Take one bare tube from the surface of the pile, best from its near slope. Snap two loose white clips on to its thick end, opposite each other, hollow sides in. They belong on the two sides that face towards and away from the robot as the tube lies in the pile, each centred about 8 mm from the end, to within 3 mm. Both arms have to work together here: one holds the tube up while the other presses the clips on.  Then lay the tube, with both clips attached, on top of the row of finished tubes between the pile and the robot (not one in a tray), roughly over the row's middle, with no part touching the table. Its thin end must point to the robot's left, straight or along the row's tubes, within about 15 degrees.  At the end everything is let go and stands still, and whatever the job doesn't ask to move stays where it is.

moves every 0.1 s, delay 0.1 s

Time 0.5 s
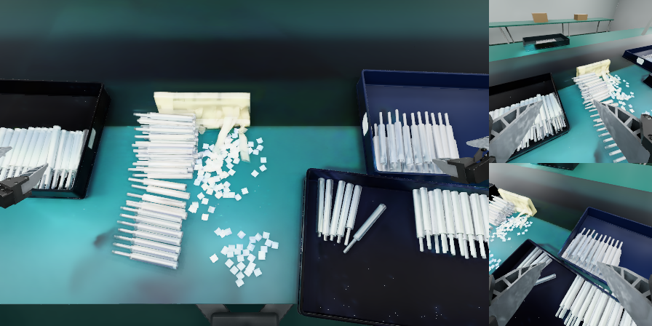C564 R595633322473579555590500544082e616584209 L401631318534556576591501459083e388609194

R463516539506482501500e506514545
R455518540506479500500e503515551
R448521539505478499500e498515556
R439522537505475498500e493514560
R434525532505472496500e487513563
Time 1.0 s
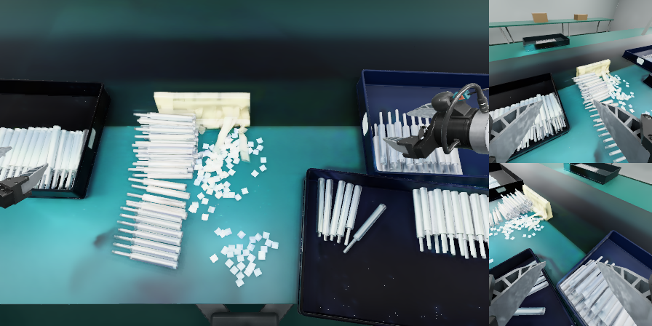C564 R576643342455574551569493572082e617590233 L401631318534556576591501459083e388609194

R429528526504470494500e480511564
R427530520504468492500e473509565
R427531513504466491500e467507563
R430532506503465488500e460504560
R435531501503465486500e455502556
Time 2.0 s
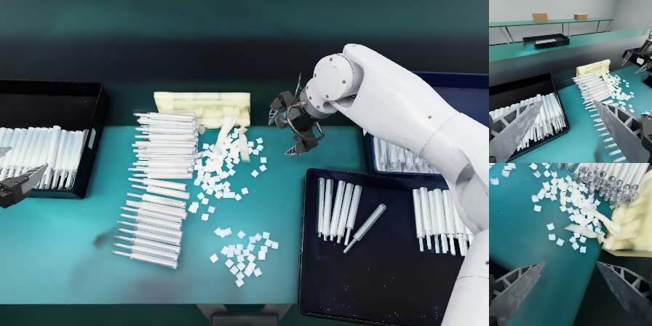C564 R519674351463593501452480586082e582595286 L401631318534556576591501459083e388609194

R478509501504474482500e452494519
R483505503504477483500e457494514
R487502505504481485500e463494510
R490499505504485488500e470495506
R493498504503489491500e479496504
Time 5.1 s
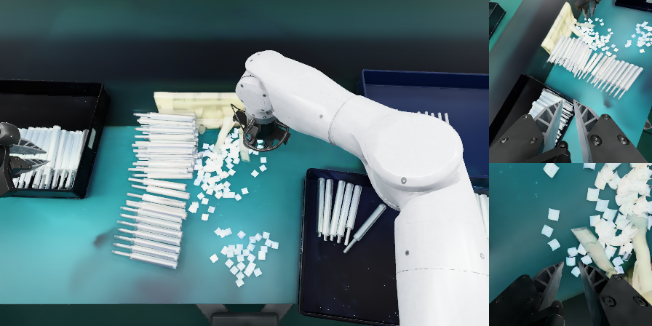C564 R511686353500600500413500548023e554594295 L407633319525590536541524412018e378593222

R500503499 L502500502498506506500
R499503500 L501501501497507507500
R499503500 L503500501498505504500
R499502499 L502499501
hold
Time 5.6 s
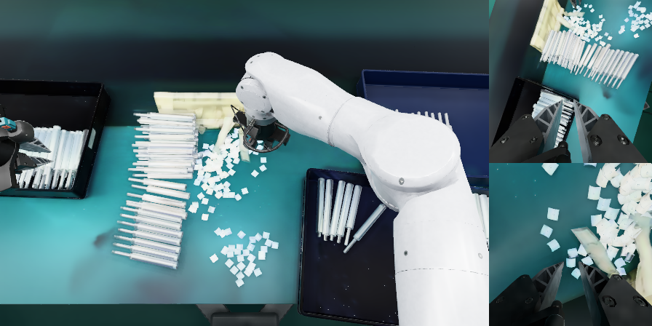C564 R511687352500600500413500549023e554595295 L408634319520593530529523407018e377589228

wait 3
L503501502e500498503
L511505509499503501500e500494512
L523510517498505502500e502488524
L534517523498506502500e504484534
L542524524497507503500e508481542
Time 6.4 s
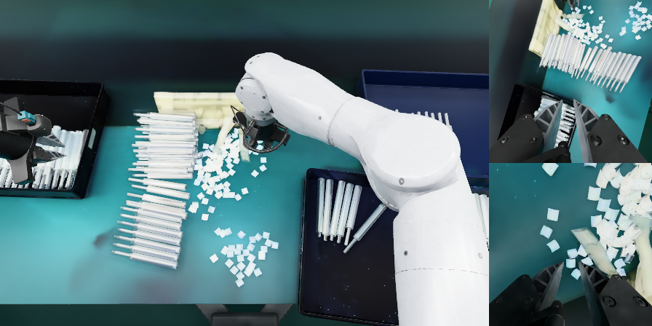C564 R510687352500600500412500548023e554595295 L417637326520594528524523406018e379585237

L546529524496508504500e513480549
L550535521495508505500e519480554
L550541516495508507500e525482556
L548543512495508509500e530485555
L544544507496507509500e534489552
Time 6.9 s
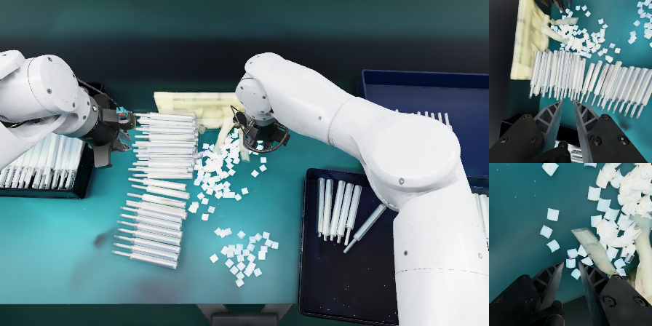C564 R510687352500600500412500548023e554595295 L440653335515597520511519402018e387577259

L539542503497507509500e536492545
L531539500497506510500e535494539
L524532499499505509500e532496531
L517524498499505506500e525498522
L509514499499503504500e515499513
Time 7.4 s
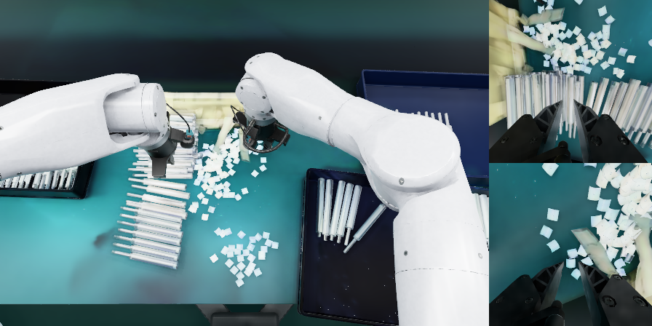C564 R510687352500600500412500548023e554595295 L457671336503599516498516401018e403574278

L503506501e507500505
hold
hold
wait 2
L499502500
L499504500
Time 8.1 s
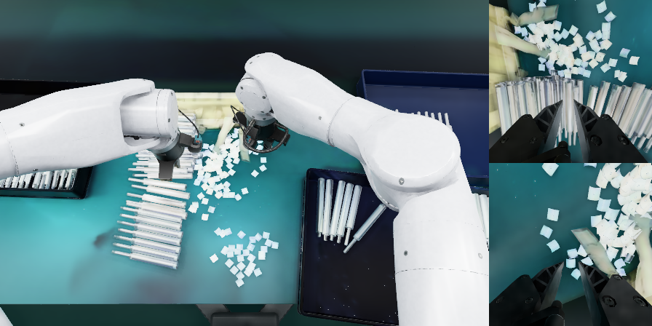C564 R510687352500600500412500548023e554595295 L458674336501599515496515401018e407573281

L499505499501499500500
L499505500
L500506498e506492502
L500505499e508490503
L498503502
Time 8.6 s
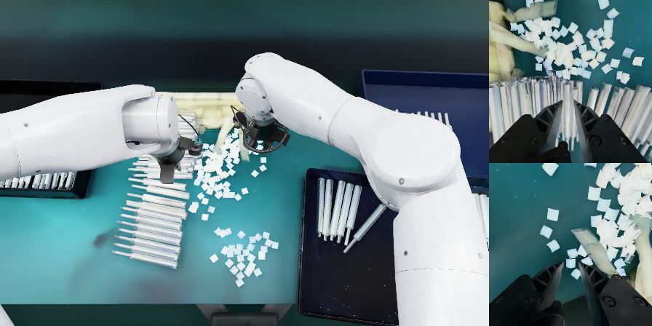C564 R510687352500600500412500548023e554595295 L458677336501599516498516401018e408573282

L499504502
L500504501
L500504500
L501503501e507493503
L501503501e508492503
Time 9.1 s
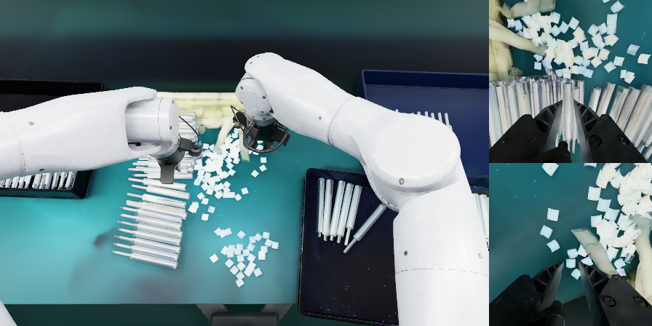C564 R510687352500600500412500548023e554595295 L458679336501599516498516401018e409573282

L499501502
hold
L500501501
hold
L500502501
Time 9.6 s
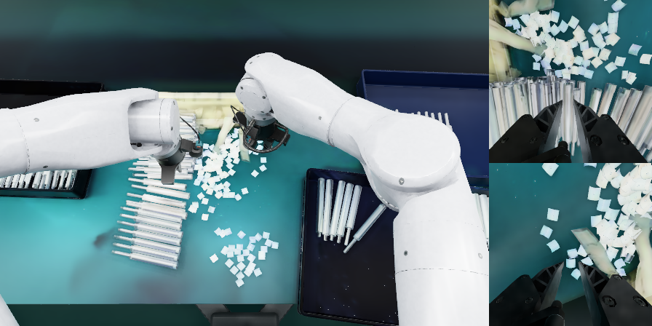C564 R510687352500600500412500548023e554595295 L458679337500599516497516401018e411571283

L500502501e506495502
L500500500
L500500500500500500500
L500499499
hold
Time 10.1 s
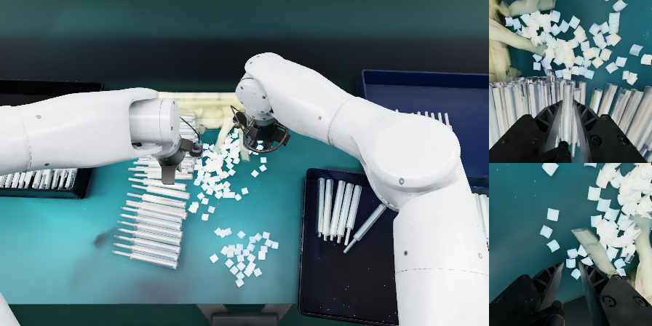C564 R510687352500600500412500548023e554595295 L458679337501599516498516401018e412570284

hold
hold
hold
hold
hold
R500501500500499500485 L500501500
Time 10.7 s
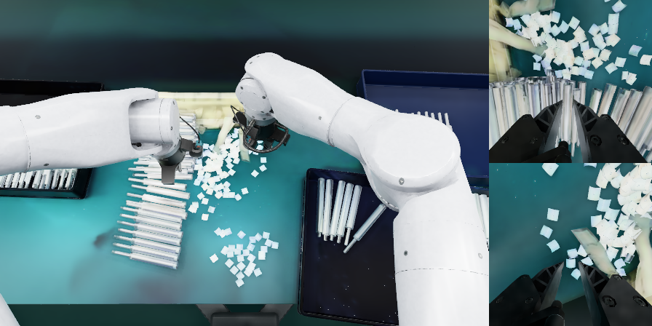C564 R510687352500600500412500548023e554595295 L458679337501599516498516401018e412570284

R500502500500499500485 L500502501
R500502500500500500492 L500502501500500500482
R500502499500500500495 L500501501500500500482
R500502499500500500495 L500500501500500500486
R500502499500500500495 L500500501500500500486
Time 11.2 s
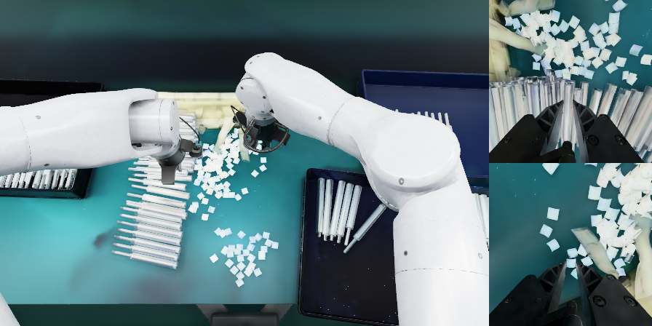C564 R511687353500600500412500548014e554595295 L458680337501599516498516401015e412570284

R500502499 L500500501500500500486
R500496499499503500490 L501497501502501500490
R500490499497506500490 L500494501503501500490
R500481499495512500490 L503489500508502500490
R498474501495517500490 L505486500512503499490
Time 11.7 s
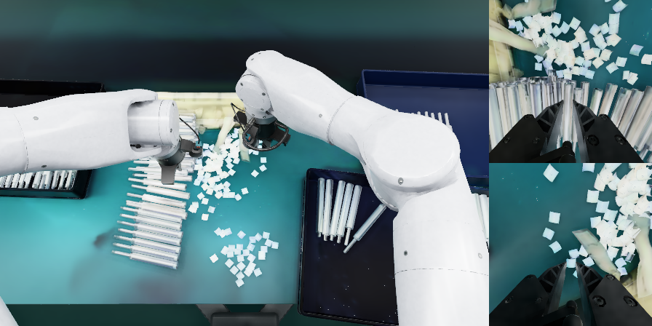C564 R511685351500600496416502554013e554594295 L458678337501598520497520402015e411569283

R496472499495517500490 L510485498514505498490
R494473496495517500490 L512485499517505499490e488495489
R493474494495517500490 L515485497518505499490e491497491
R492474493494517500490e495483500 L514486496517505499490
R492475492494518500490e495481500 L514487496517505499490
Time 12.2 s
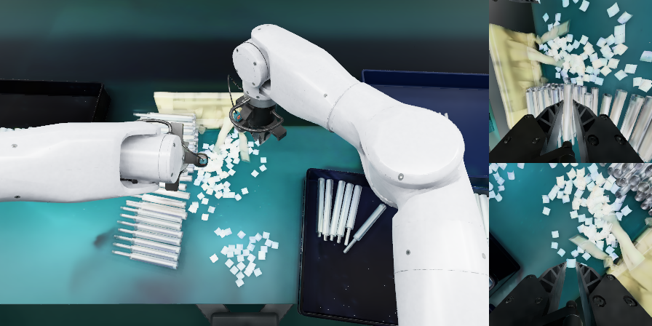C564 R508673348497599485437510577013e552591296 L463670339505587549490549414015e405568278

R495475493495517498490 L515487496517505499490
R493476491495517499490 L516488495516506499490e498505500
R490476490494517500490 L515488496516506499490e502503503
R490476491494517500490 L514488496517505499490
R489477492494517500490e498483499 L515489495517505499490
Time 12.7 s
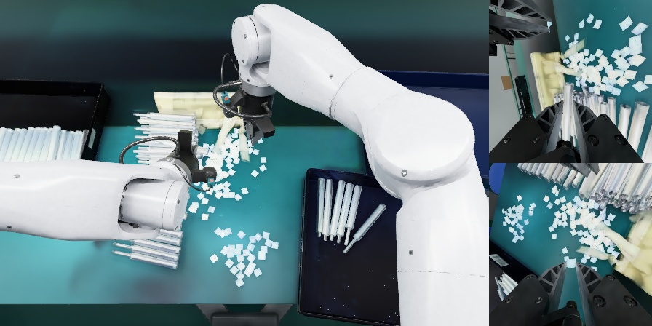C564 R503661342491596475469521593013e551584296 L471661339513562577484578440015e403572278

R487477492494517500490e495482498 L515490495516505499490e506511509
R488478496496517498490 L514489496516505499490e510508511
R484478495495517499490 L515489496517506500490
R482480494494517500490 L515490495516506500490
R482482496494517501490 L513493495515505500490
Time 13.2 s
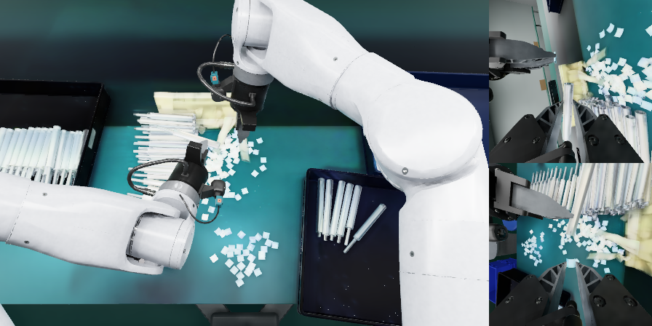C564 R497652339483594469498531595013e550579295 L478654339521536591481593467015e405579281

R485484497494517501490e494489498 L511493498515504499490e513515511
R489488498495514500490e495487498 L508496499512503499490e515507512
R495491501497511498490 L507497499509504501490
R496494500499506500490 L503500499504502501490
R499496501
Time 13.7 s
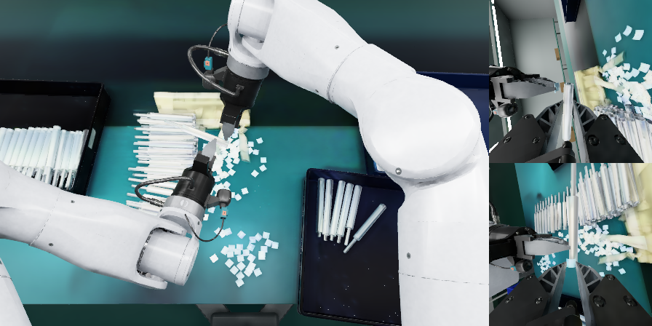C564 R491647337475590466521540589013e548576295 L482650338528515595481598490015e410586285

R500496501
R499497501
R499497500
R499497500
R500498501
R500499501
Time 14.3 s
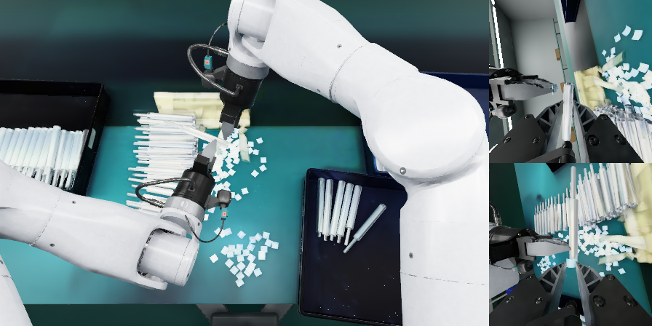C564 R490646337474591466522539589013e548575295 L482651338528515595480598490015e410586285

hold
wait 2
R500501500 L500500500502500499490
R501503500 L500500500504501498490
R502505500 L500502499504501498490e508502506
R502506500e495496499 L499501499504500499490e511500507
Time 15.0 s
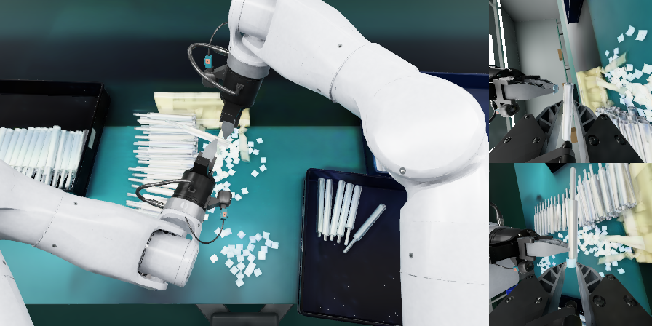C564 R491646338474591467522539589013e548575295 L482650338528511595482598494015e410588285

R501506499e493495499 L501500499504501500490
R503506501 L500500500504501499490
R501503500
R499504499 Le507496504
R499505499 Le509494505
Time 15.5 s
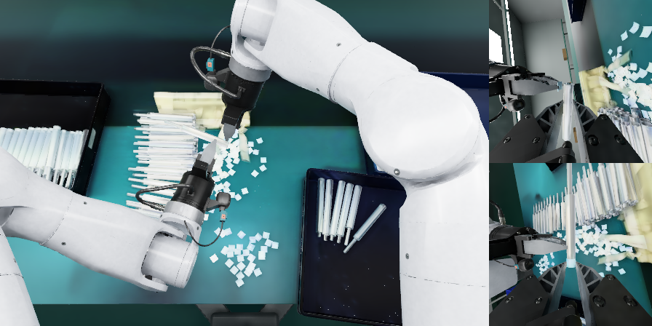C564 R491648337474590466522539589013e547574294 L482651338529506596484599499015e413589287

R499505498e493496499 L502499500
R499505498e492495499
R501505499
R499505498
R499504498 Le508493504
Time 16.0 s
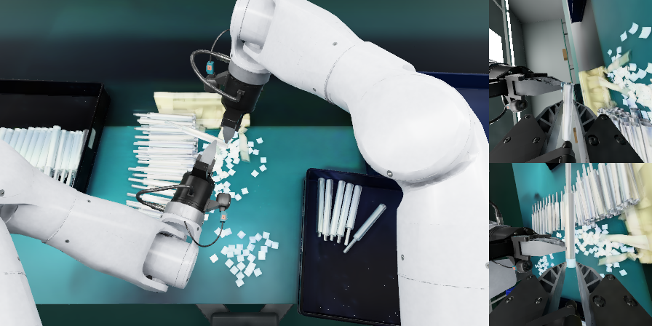C564 R491650337474590466522539589013e546573294 L482651338529505595483599500015e415588288

R499503499 Le507494504
R500502499
R500502499
R500502499
R500502499
R500502499
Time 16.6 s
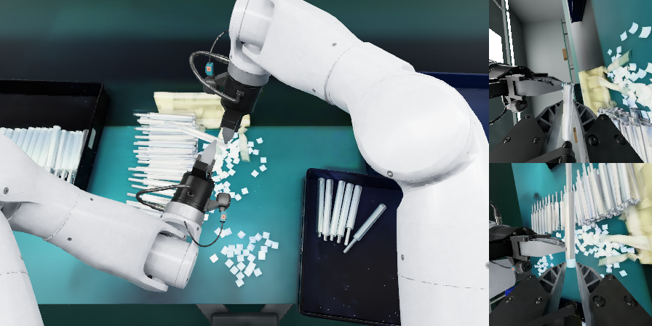C564 R490651337474591467522539589013e546573294 L482651338529505595483599500015e416587289

hold
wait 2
R500501499500500500514
R500501499500500500510
R500500500499500500506
R500498502 L499502500
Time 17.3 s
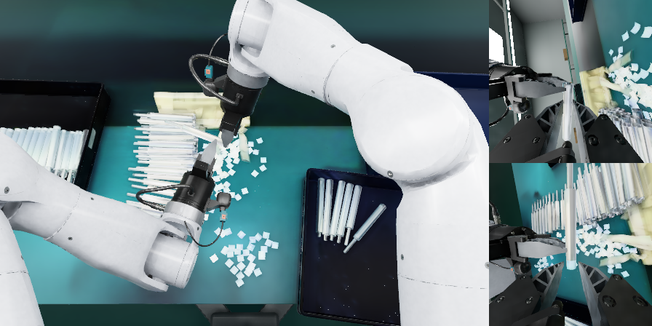C564 R490651336474590466522540589023e546573294 L482650338530505595484599500015e416587289

hold
hold
R501495502
R503490504
R504486506
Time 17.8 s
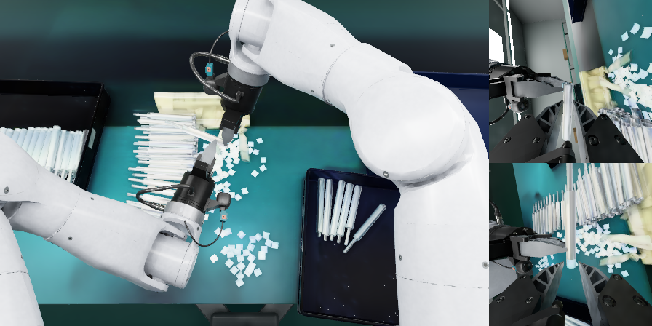C564 R491650337474590465522541589023e545573294 L482650338530505595484599500015e416587289

R504484507
R502489505
R500495503e496494498
Re496495499
R501499502
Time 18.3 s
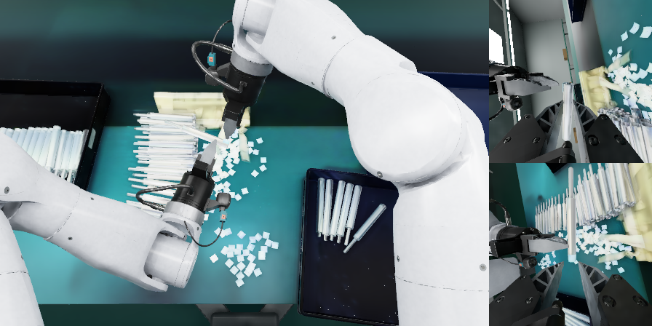C564 R492646338474590465521541589023e544572294 L482650338529505595484599500015e416587289

R500498502
R500498501
hold
hold
hold
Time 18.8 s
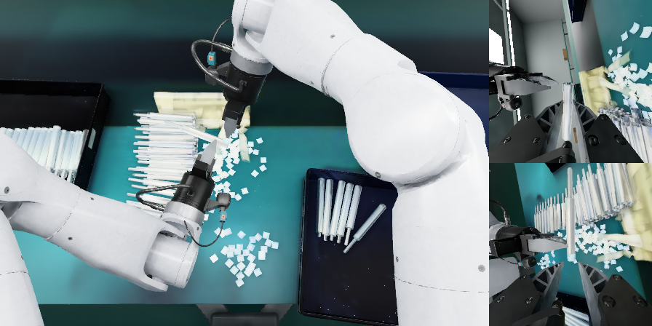C564 R492646339474590466522540589023e544571294 L482650338530505595484599500015e416587289

hold
R501504501501500499500e501500500
R504514504503501497500e502503501
R509526507505502495500e505506502
R513537509507502494500e508510503
R516544510508501493500e509513503
R519547509509501492500e510515503
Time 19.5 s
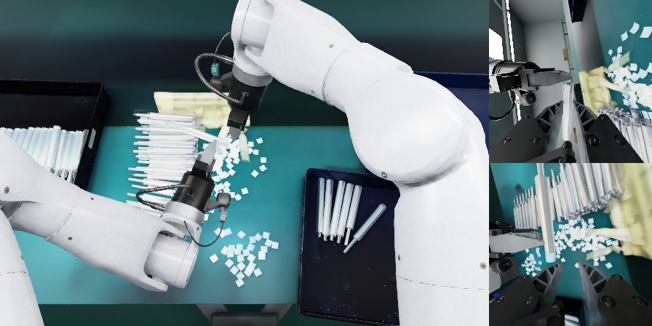C564 R496657343481595476526528592023e546573294 L482650338529505595484599500015e416587289

R520547508510501491500e511515503
R519543507510500491500e510515502
R517538505509500493500e509514502
R515531503507500494500e508512501
R512523502505499495500e507510501
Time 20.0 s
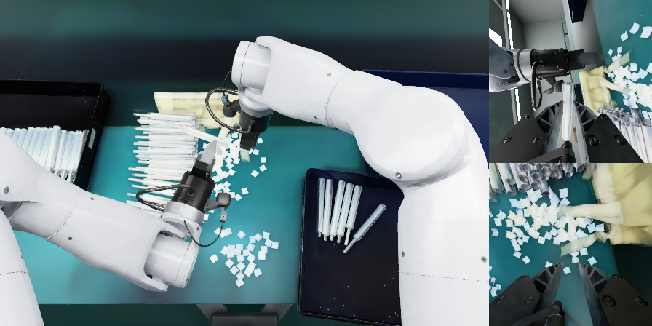C564 R505678349496600496529505596023e550580295 L482650338529505595484599500015e416587289

R506514501503499497500e505507501
R502507499e503503500
R501503499
R501501499
hold
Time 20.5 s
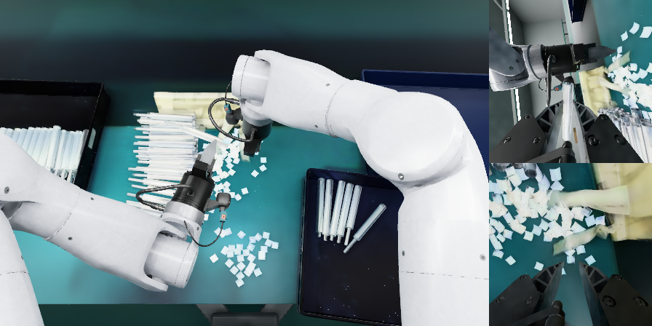C564 R508682349500600500528500596023e551583296 L482650338530505595484599500015e416586289

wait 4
R500504499 L498500500495498499490
R501508499 L496501500490497499490
R501510499 L496498501487496497490
R501509500 L495498501484495496490
R500507500 L496496501484494496490e505461494
R500506500e493496500 L496495502484494497490e508458493
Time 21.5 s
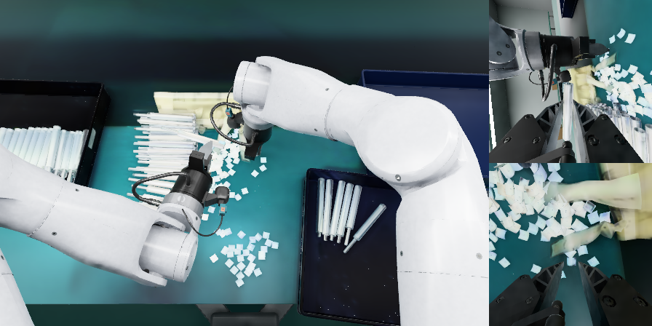C564 R508686349500600500529500596023e551584296 L479653338522528594488596475015e415577287

R499504500e492495500 L499495501484496498490
R500500500 L500500500500500500490
R500500500500500500500 L500500500500500500490
L497512494492499501490
L502494501
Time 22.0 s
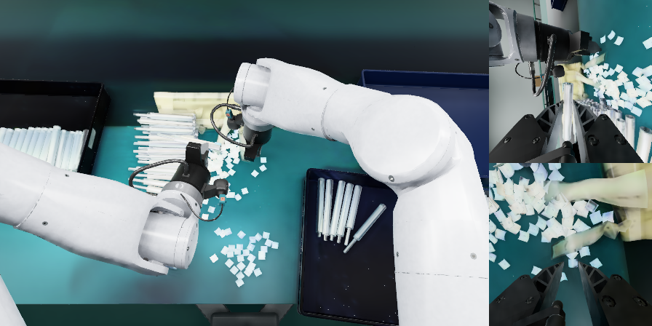C564 R508687348499600499530502596023e550583296 L478655338518543589491590458015e416567285

hold
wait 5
R501501501501499499500 L498500501496498499490
R502501503 L496500501491497498490
R501501502501499499485 L496497502487496497490
R501502501501499499486 L496496503485494497490
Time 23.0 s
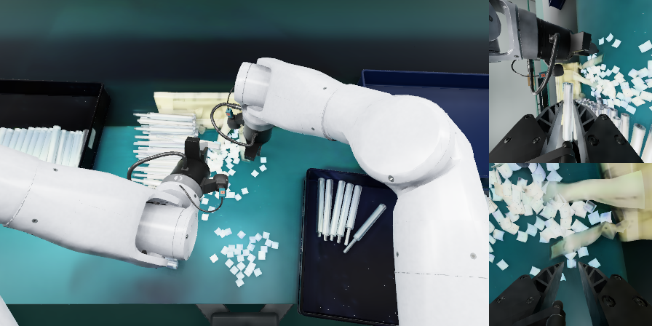C564 R508687349499600500529501596019e549583296 L477655337516552584494585448015e415563282

R500502499500499499493 L496493505485494497490e501475486
R500501499500499500495e494494500 L496494506485494496490e501477486
R500498498500500500495e494491499 L495493507485494497490
R501496498501499499495 L496495506485494497490
R501494499504497499490 L496494507485494497490
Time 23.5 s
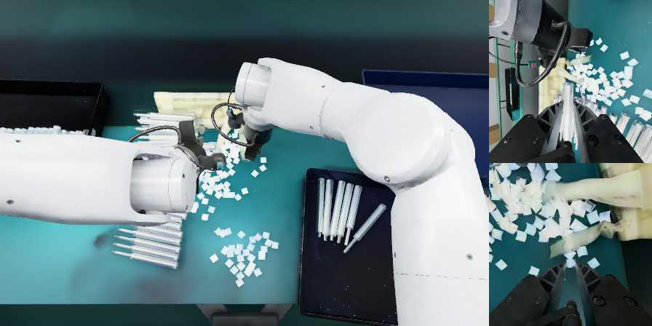C564 R508687349499600500529500596013e549582296 L475655337511576564505564423015e414552276

R501492501506496499490 L496496506486494497490
R500493500504498500490 L498495507492496498490
R500493501508496500490 L498497504491497499490
R500493502513493499490e511481496 L498499502487496498490
R499493499510494500490e506483496 L498497505491496498490
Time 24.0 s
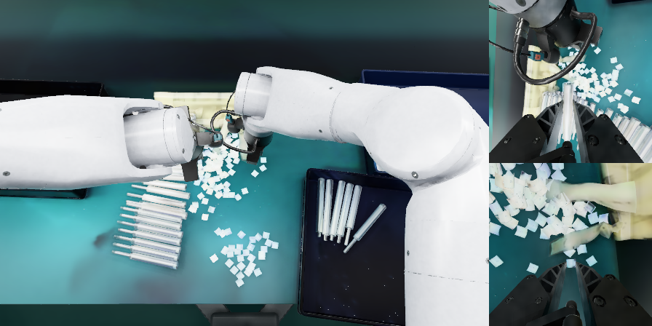C564 R508685349500599512523488597013e553577295 L473655337510589544514542410015e416549274

R502493500510494499490 L497498505491496498490
R502493502514492499490 L497500502486495498490
R500494499509494500490 L497499504491496499490
R500494498509494500490 L498499504490496499490
R500492503515492499490 L498501500484495498490
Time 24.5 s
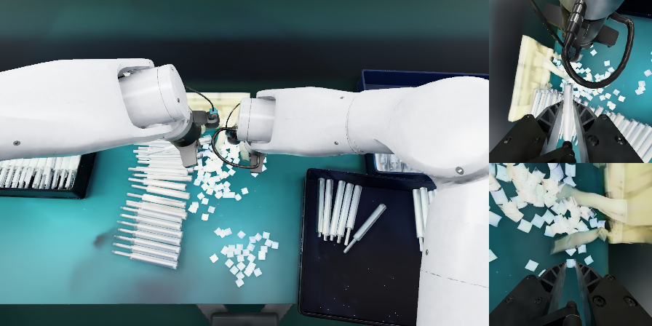C564 R509683349499595532511469594013e557572293 L472654337511596525522522405015e419549276

R500494498516491499490 L496500505484493498490
R500494498516491499490 L496501504484493498490
R501495498514492499490 L497501504486495498490
R501495498512493500490 L497501504489496499490
R501498498506496500490 L498502503495498500490
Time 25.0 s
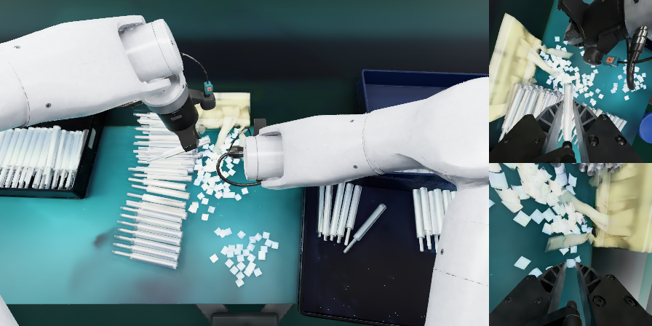C564 R508680350494582557497443582013e562571292 L472654337515599498532493405015e425552282

R501500498e498496499 L499502503
R500499500500500500504e496496500
R499497502501499500490
R499498502501499500495
R499498501500500500495
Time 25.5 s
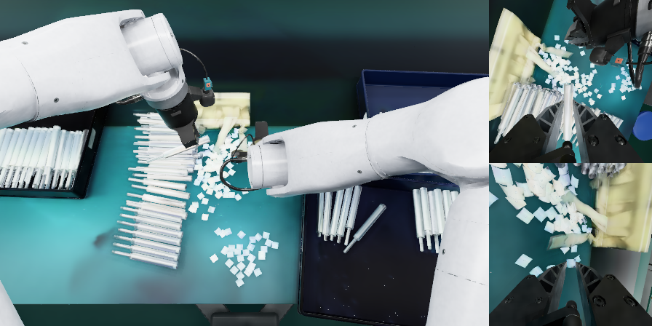C564 R509680349493580559495441580013e563571292 L472654337515599495533490406015e427553283

R500498501500500500495
hold
hold
hold
hold
R495492493506497499490
